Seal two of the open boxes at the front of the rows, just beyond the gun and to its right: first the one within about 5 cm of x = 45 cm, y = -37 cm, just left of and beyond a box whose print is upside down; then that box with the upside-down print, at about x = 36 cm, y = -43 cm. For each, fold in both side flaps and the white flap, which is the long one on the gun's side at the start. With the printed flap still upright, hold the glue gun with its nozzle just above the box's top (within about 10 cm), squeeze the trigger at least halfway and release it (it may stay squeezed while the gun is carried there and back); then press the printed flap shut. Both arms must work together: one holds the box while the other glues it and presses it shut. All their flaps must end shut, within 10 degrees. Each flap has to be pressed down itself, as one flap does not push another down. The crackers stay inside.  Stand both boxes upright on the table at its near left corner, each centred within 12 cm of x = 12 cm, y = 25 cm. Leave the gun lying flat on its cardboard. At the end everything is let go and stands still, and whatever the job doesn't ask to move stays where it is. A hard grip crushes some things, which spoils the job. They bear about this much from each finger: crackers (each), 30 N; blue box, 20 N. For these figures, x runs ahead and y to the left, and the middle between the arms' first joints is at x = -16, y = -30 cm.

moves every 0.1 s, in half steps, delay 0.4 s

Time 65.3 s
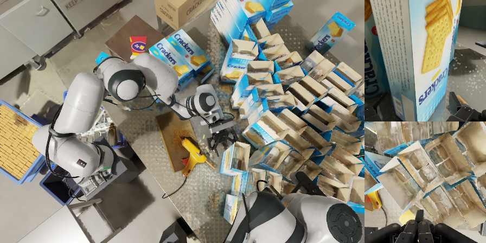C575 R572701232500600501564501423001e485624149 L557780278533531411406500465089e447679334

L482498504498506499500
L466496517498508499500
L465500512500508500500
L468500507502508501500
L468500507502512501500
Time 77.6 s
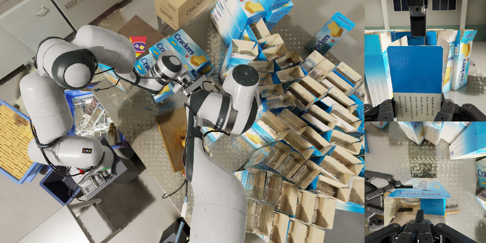C575 R539720316500600501564501423000e509637200 L537743317563517424423501436057e414649333

R466524544
R493542513
R517542483
R537530455
R534524453
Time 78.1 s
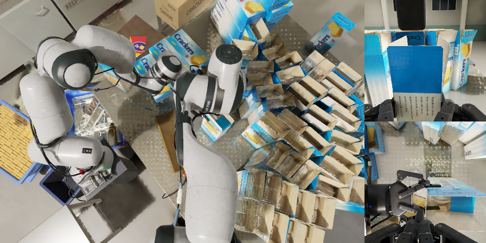C575 R528721330499600500564501423000e509643208 L537743317563517424423501436057e414649333

R525528461
R522534469
R512534484
R503530492
R497516498
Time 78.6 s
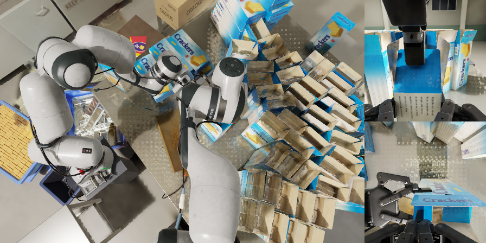C575 R534729323500600500563500423000e510642206 L537743317563517424423501436057e414649333

R497504500
R505460494
R509418487
R505396476
R494412471
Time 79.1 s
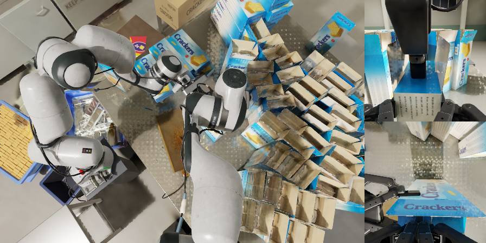C575 R537736319500600501564501423000e510640204 L537743318563517424423501436057e414649333

R471466465
R454494455
R447506450
R465522467
R481544482
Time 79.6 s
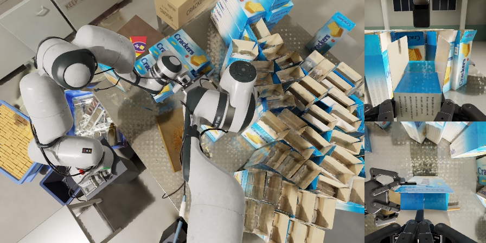C575 R537717315500600501564500423000e508635198 L537743317563517424423501436057e414649333

R510552510
R530536527
R543520536
R537520531
R521514522
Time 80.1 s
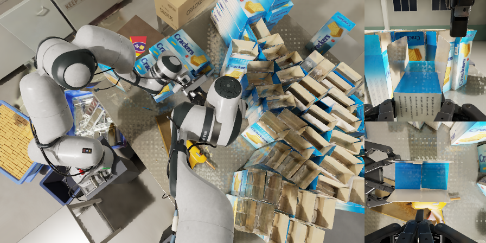C575 R529725307500600500564501423000e504632192 L537743317563517424423501436057e414649333

R516512516
R513514512
R515516511
R512514511
R505504506
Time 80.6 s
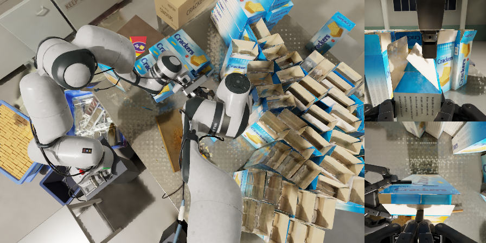C575 R537730313500600501563501423000e509636199 L537743317563517424423501436057e414649333

R502506504
R500510503
R502514504
R503514502
R503510502
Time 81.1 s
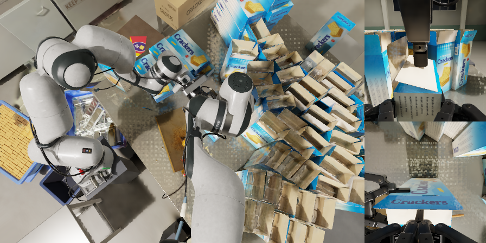C575 R539733315500600500563501423000e510638201 L537743317563517424423501436057e414649333

R502504501
R500504500
R500504500
R500504500
hold
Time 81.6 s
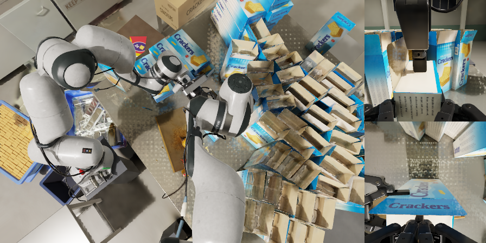C575 R540736315499600501564501423000e510637200 L537743317563517424423501436057e414649333

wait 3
R483474483
R467444464
R453450446500502500540
R452480441500502500540
R457512447500500500540
R461510448502496501540
R460506442502494501540
R462514440502494501540
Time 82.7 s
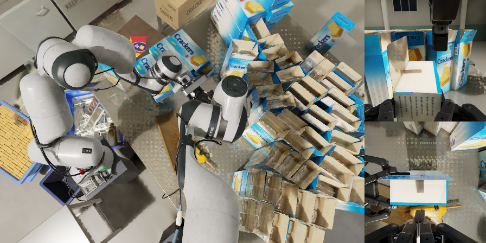C575 R533728308500600500563500423009e505633193 L537743317563517424423501436057e414649333

R461520445502494501540
R461516445502494501540
R464514444500496500531
R464524447500494500522
R463532452502494501513
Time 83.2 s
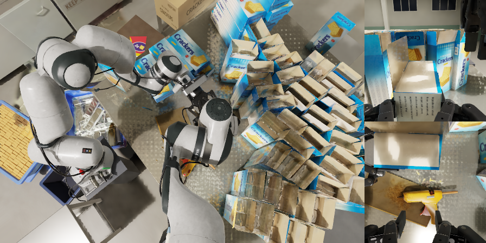C575 R522732292500600500567500426059e498627180 L537743317563517424423501436057e414649333

R474530461502494501500
R477536466
R477546471
R480544476
R487548483
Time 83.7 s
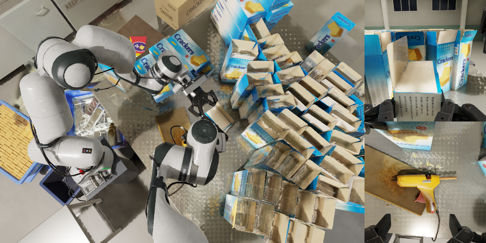C575 R514740278500600500571500429090e493624171 L537743317563517424423501436057e414649333

R490552490
R490560490
R492562497
R497558500
R497562500
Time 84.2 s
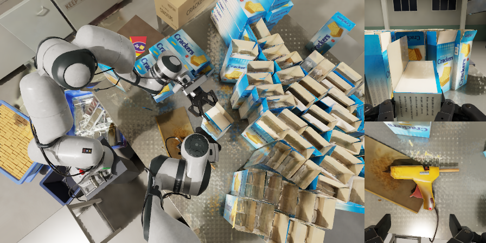C575 R510752272499600500571500430090e492624171 L537743317563517424423501436057e414649333

R499540502
R500528503
R500524500
R500534500
R502528501
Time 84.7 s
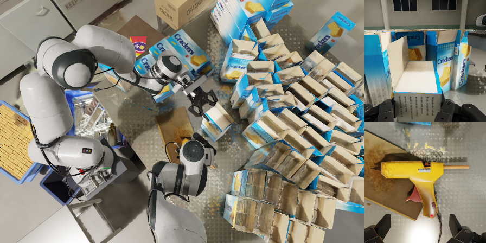C575 R508767271499600500571500430090e496626179 L537743317563517424423501436057e414649333

R500516503
R499512502
R499512502
R500514500
R502514501
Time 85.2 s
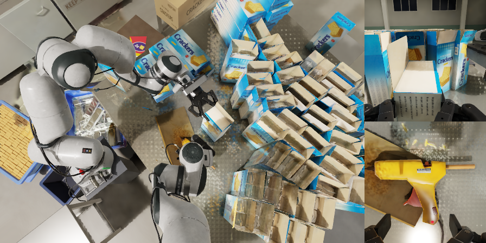C575 R508774271499600500571500430090e499628185 L537743317563517424423501436057e414649333

R502512501
R499506502
hold
hold
hold
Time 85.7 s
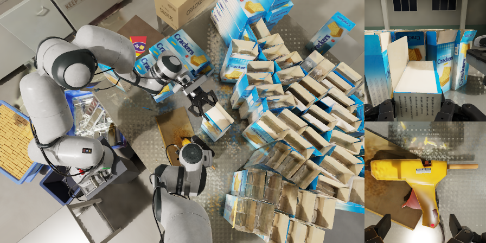C575 R508778271499600500571500430090e500629187 L537743317563517424423501436057e414649333

hold
R506526505501498498500
R510550507
R509560509
R506532509
R501516506
R499520502
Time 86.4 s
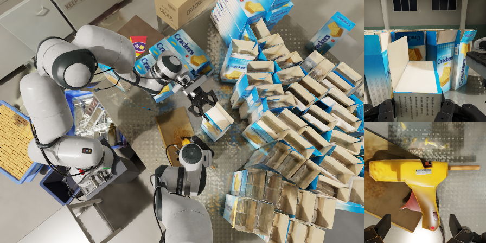C575 R509783271500600500572500430090e501630190 L537743317563517424423501436057e414649333

R500530500
R502520504
R500512503
R499510502
R500516500
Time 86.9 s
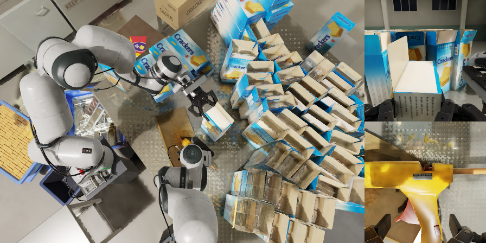C575 R509790272500600500572500430090e504634197 L537743317563517424423501436057e414649333

R500518503
R500516503
R499512502
R502506501
hold
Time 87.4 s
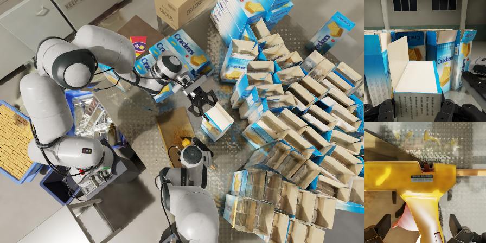C575 R510794272500600500572500430090e505636200 L537743317563517424423501436057e414649333

R499500502500500500460
R499502502500500500460
R499502502500500500460
R500502500499500502464
R497502500499500502474
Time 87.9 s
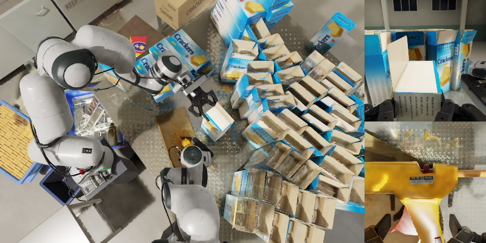C575 R510796272500600500572500430087e506638202 L537743317563517424423501436057e414649333

R497502500502500501481
R497502500502500501481
R497502500502500501481
hold
hold
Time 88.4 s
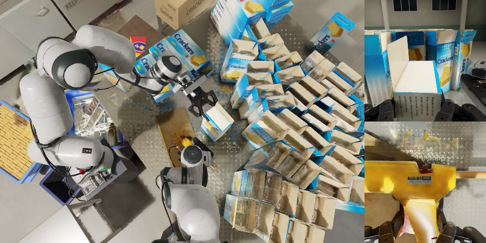C575 R510796272500600500572500430060e506638202 L537743317563517424423501436057e414649333

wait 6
R498454499498502499490
R501406498494504498490
R505368494487510493490
R506372492484514491490
R505390496483516490490
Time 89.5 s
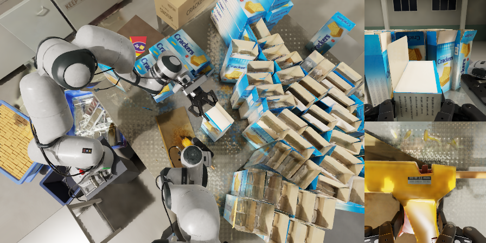C575 R509794273500600501571501430060e504636199 L537743317563517424423501436057e414649333

R505390496483516490490
R506382495483516490490
R505380494483516490490
R505384494483516490490
R505384496483516490490
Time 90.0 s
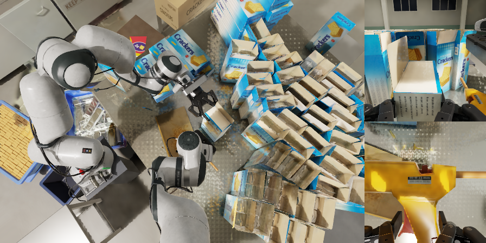C575 R511766272506599488563487423060e498628184 L537743317563517424423501436057e414649333

R505382494483516490490
R505380494483514490490
R510388497483514490490
R512396501483516490490
R527422517486512492490
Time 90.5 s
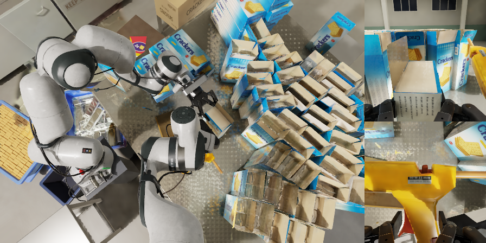C575 R512733270513595471547468418060e494626179 L537743317563517424423501436057e414649333

R538438530489508495490
R548474539495506496490
R553494543
R552504540
R553502533
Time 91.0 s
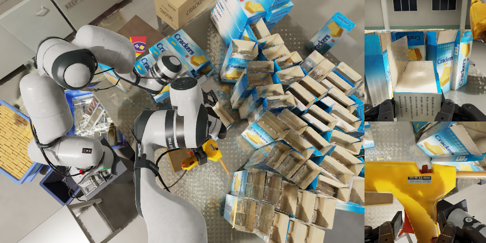C575 R516711272516589458536455418060e496628184 L537743317563517424423501436057e414649333

R549500525
R532498511
R520494492
R518490478
R523492472
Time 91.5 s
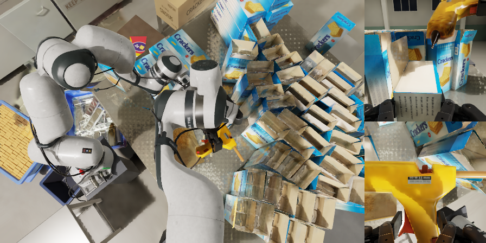C575 R531712283515589457533454418060e502633196 L537743317563517424423501436057e414649333

R519496477
R513496482
R507492487
R508492489
R509494487
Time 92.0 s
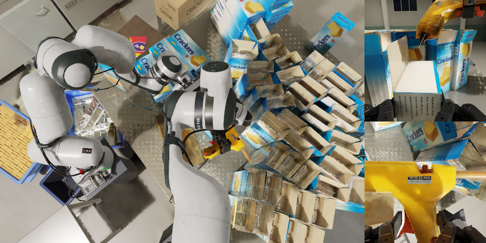C575 R536712280515589456533454418060e503633196 L537743317563517424423501436057e414649333

R511496485
R512494484
R509492487
R506492492
R504494495
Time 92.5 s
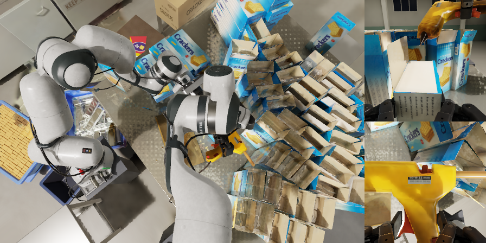C575 R538712277515589456533454418060e503632193 L537743317563517424423501436057e414649333

R502496497
R502494497
R502494497
R502494497
R501494496
R500498497
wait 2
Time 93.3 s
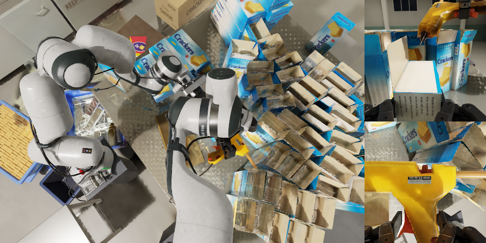C575 R539711276516589457534454418060e503631192 L537743317563517424423501436057e414649333

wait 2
R473498486
R447496471
R429496461
R461498479
R467506481
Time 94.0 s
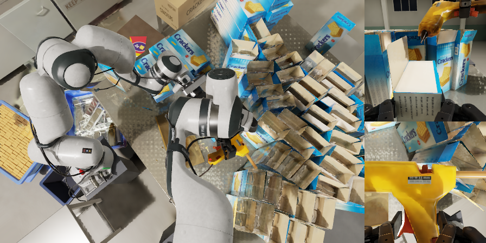C575 R538711275516589456534454418060e502630190 L537743317563517424423501436057e414649333

R453510476
R439508468
R448524477504496501490
R459548485508494506490
R474542491506496505490
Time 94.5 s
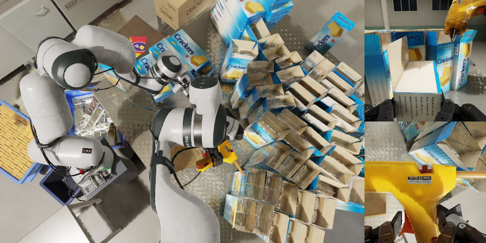C575 R526711268516589456534454418060e498628183 L537743317563517424423501436057e414649333

R484542498506496505490
R491552509510494507490
R493574507511492508490
R494574505511492505490
R491562509513494507490
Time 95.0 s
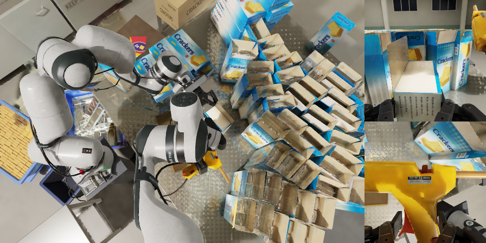C575 R515719264515591461539458418060e494625176 L537743317563517424423501436057e414649333

R491566509511494508490
R498542503506496505490
R498544506506496505490
R493552513509492504490
R493578510511492505490
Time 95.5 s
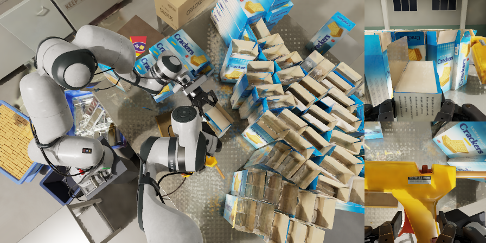C575 R513737267512595472547470417060e494625176 L537743317563517424423501436057e414649333

R496548505506496505490
R500538507506496505490
R496548509508494506490
R491578509511494508490
R496550505506496505490
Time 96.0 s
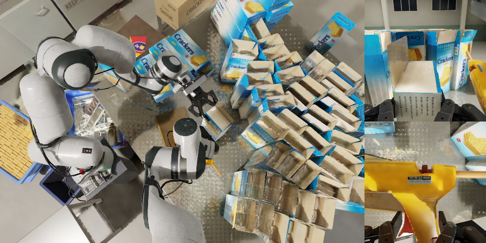C575 R512752268510597479553477418060e495626178 L537743317563517424423501436057e414649333

R499538509508496503490
R495548511509494504490
R491578509513492507490
R498552503506496505490
R501538508506496505490
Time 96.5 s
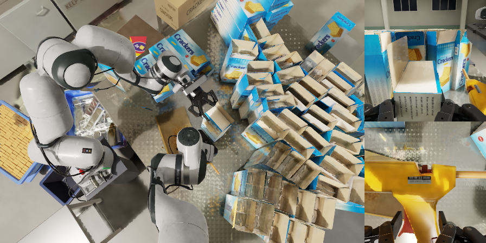C575 R512763270507599486558485420060e497627183 L537743317563517424423501436057e414649333

R497546510509494504490
R493572510511494505490
R498552503506496505490
R500530507505498504490
R501526506
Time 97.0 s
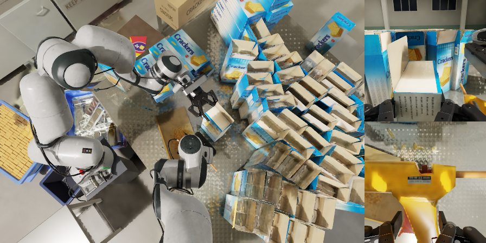C575 R510777273503600495564494423060e500630189 L537743317563517424423501436057e414649333

R495538504503498502490
R499534504
R499514504
R500510503
R500514500
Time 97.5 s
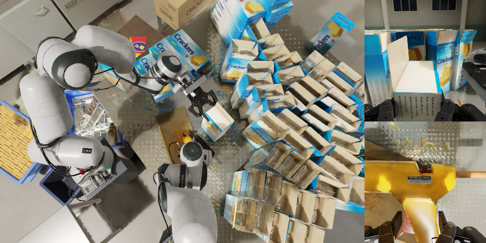C575 R509789273500600499566500425060e504634197 L537743317563517424423501436057e414649333

R500520500
R499518502
R500514503
R502514501
R500512500
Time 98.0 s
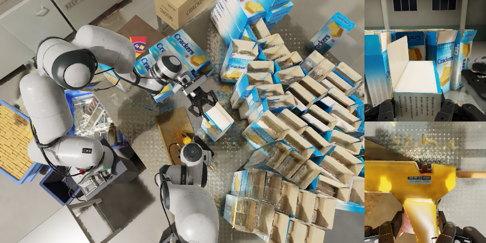C575 R509792274500600500567500426060e505636200 L537743317563517424423501436057e414649333

R499506502
hold
R500502500500500500530
R500502500500500500530
R500502500500500500529
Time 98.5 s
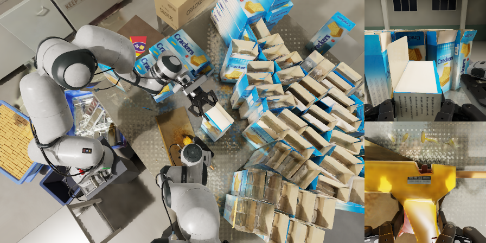C575 R509795274500600500567500426060e506638203 L537743317563517424423501436057e414649333

R500502500500502500520
R500502500500500500511
hold
hold
hold
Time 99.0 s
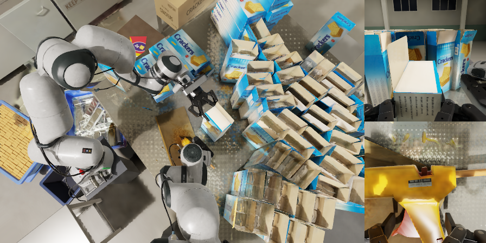C575 R509795274500600500566500425088e506638203 L537743317563517424423501436057e414649333

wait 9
R500452500
R500404500
R501372498500502500460
R502382501499502502460
R507400517499502502460
R515398531499502502460
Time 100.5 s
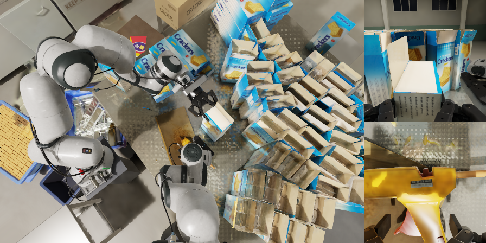C575 R510790275500600501567501426090e505636200 L537743317563517424423501436057e414649333

R514394535497502500460
R512396531497502500460
R513398534499502502460
R514396532499502502463
R517396532497502500473
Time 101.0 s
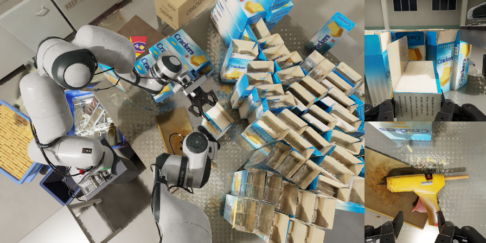C575 R512757281500600501565501424047e497627181 L537743317563517424423501436057e414649333

R515396533497502500483
R525414540500502500492
R536428546
R547458548
R548474547
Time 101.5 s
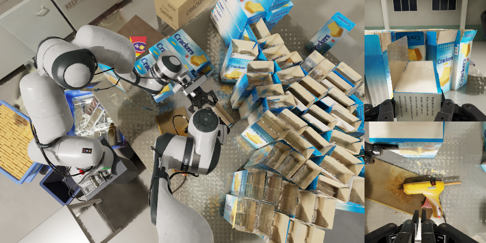C575 R516729291500600501564501423000e496626178 L537743317563517424423501436057e414649333

R542484540
R542490540
R547492544
R554498549
R537498531
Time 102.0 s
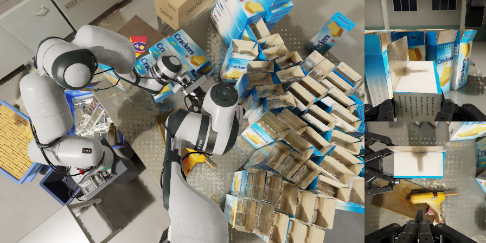C575 R526718302500600502564502423000e501628185 L537743317563517424423501436057e414649333

R533494529
R539492535
R554498549
R538502532
R533504529
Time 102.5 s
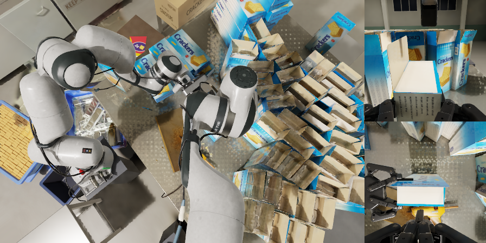C575 R538717313500600502564501423000e508635197 L537743317563517424423501436057e414649333

R538506532
R539512535
R509534509
R478542482
R458540465
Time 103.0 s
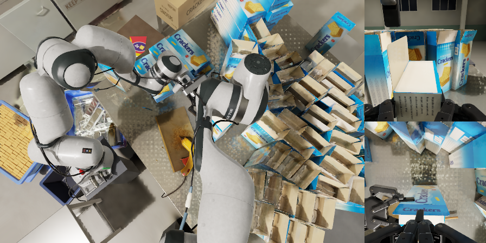C575 R549718323500600502564501423000e513642205 L537743317563517424423501436057e414649333

R460528464
R468510472
R478512479
R482518484
R482520484
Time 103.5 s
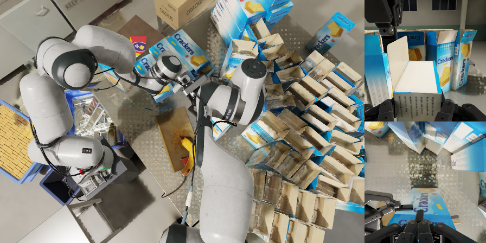C575 R546728321500600501564501423000e513643206 L537743317563517424423501436057e414649333

R483512486
R490504490
R495506494
R497508498
R495512496
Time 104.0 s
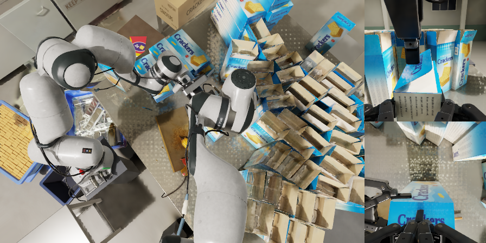C575 R541732317500600501564501423000e511639202 L537743317563517424423501436057e414649333

R497514498
R497514498
R497508498
R497504498
R498504496
